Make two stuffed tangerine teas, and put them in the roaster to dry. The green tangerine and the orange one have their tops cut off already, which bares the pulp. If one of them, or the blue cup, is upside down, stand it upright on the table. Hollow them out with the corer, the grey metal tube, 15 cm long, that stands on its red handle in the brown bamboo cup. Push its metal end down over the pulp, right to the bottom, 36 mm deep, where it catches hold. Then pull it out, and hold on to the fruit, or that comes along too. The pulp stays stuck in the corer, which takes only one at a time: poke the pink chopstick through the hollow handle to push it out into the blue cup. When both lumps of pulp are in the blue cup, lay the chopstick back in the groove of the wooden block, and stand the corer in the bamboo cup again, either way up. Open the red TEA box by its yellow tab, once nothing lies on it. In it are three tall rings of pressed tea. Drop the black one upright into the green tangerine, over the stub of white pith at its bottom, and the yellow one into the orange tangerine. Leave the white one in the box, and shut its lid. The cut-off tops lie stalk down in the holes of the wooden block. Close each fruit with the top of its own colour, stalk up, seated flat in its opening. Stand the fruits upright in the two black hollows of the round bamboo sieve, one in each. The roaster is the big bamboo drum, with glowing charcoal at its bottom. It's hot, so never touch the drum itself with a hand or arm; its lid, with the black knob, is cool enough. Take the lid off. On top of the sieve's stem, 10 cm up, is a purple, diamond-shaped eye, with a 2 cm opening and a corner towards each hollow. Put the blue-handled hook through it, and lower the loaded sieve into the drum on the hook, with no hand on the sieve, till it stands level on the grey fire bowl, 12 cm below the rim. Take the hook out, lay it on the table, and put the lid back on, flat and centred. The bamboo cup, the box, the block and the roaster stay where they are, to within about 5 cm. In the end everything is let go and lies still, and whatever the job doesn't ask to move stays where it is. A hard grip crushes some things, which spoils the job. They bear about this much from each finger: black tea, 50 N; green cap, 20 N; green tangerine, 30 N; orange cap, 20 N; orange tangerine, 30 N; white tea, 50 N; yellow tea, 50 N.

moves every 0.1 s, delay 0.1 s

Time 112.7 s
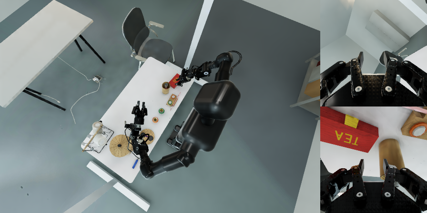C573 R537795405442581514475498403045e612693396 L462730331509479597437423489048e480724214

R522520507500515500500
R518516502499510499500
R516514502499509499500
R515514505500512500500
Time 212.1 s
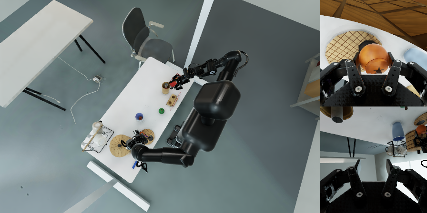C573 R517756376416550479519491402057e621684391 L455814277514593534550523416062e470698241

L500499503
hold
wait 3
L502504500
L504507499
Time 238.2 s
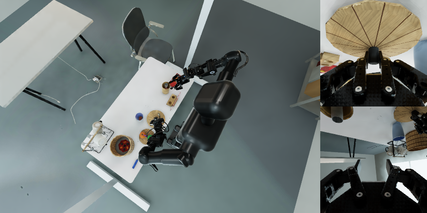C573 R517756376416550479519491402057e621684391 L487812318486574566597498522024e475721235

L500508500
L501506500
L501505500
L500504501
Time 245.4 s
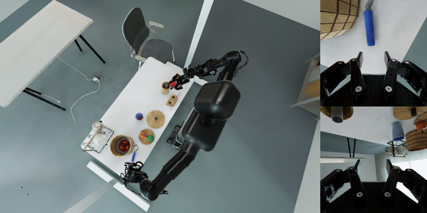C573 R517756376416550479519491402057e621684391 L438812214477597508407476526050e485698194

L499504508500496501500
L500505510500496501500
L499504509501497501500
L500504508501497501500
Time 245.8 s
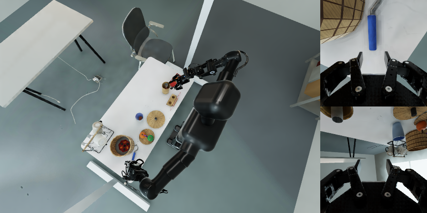C573 R517756376416550479519491402057e621684391 L437814216475597506406474521050e484699195

L499504507500497501500
L500503508500497501500
L500502506
L501501502
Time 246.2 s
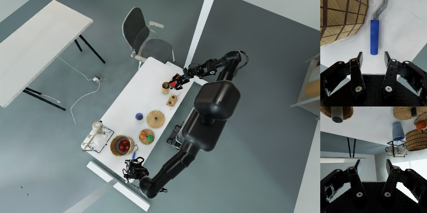C573 R517756376416550479519491402057e621684391 L437815219473596505405472517050e484701196

hold
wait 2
L498506501
L497511501
L498512502
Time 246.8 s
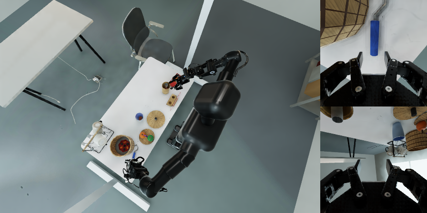C573 R517756376416550479519491402057e621684391 L436816219473596505405472516050e483702197

L499510502
L499508501
L499508501
L498508501
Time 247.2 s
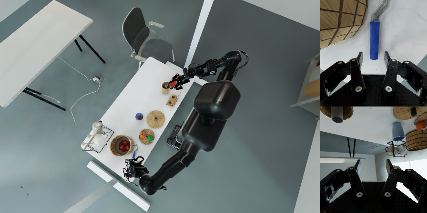C573 R517756376416550479519491402057e621684391 L436820219473596505405472516050e483705198

L499507501
L500505501
L500504500
L500503500500500499460
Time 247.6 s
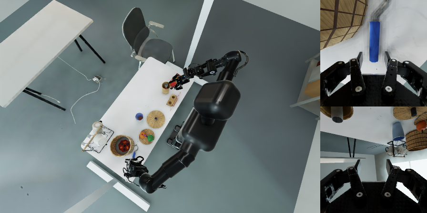C573 R517756376416550479519491402057e621684391 L435822220473596505405472516050e482707200

L500502500500500499460
L500501501500501500470
L500500501500501500488
L500500501500500500489
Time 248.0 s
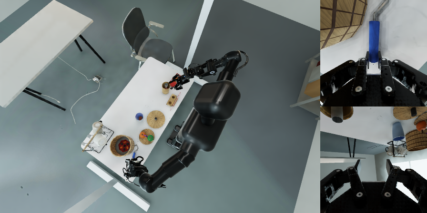C573 R517756376416550479519491402057e621684391 L435823219473596505405473517020e482708200

L500500501500500500489
hold
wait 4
L505486496
L510473493
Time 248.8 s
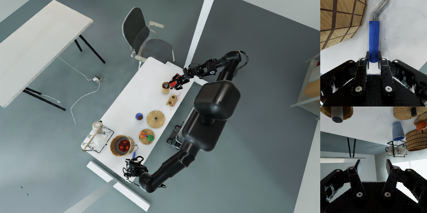C573 R517756376416550479519491402057e621684391 L436822220474596506405473517020e483706199

L509466490499503503490
L508465492499506505490
L506475499498510507490
L503483504496514509490
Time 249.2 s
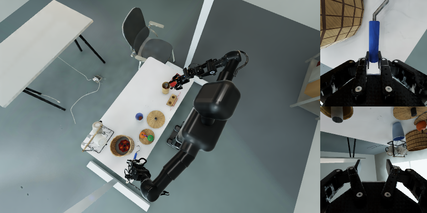C573 R517756376416550479519491402057e621684391 L440811218470595507408469524020e486697193

L505488510496516509490
L504489511496515510490
L504489510496515510490
L507489510496516509490
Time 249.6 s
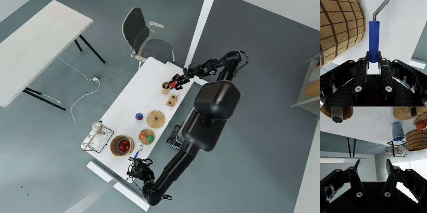C573 R517756376416550479519491402057e621684391 L441805223458590510422458546020e488693191

L506489510496515509490
L506488510496515510490
L506488511496515510490
L507488510496515510490
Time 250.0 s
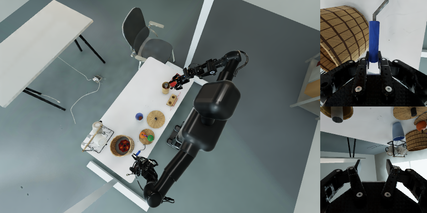C573 R517756376416550479519491402057e621684391 L443800228448584517442451565020e489692190

L506487511496515510490
L506487510496514510490
L504485512496514511490
L505485512496515511490
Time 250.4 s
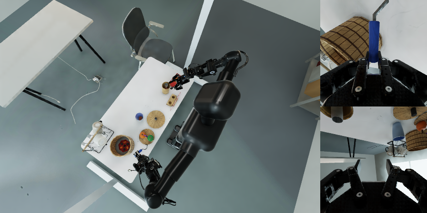C573 R517756376416550479519491402057e621684391 L445794234439575525467447578020e490691189

L504485513496515511490
L503485512496514511490
L502483514496514512490
L500482514496513512490
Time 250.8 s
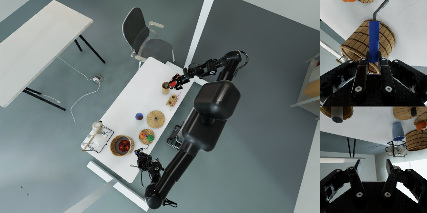C573 R517756376416550479519491402057e621684391 L446787241434566537495448585020e491691188

L503485510495512511490
L508490506494512510490
L510491506494512510490
L508489508494511511490
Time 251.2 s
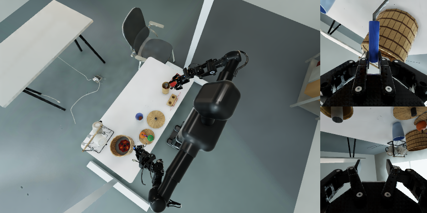C573 R517756376416550479519491402057e621684391 L445778249431554548523453585020e496692185

L508488509494511511490
L509488511495512511490
L507485513495512512490
L506485513495511513490
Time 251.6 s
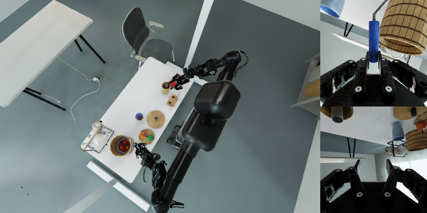C573 R517756376416550479519491402057e621684391 L448771255431544558547466581020e499693182

L506483514496511513490
L507484514496511513490
L506484515495512513490
L506485516495512513490
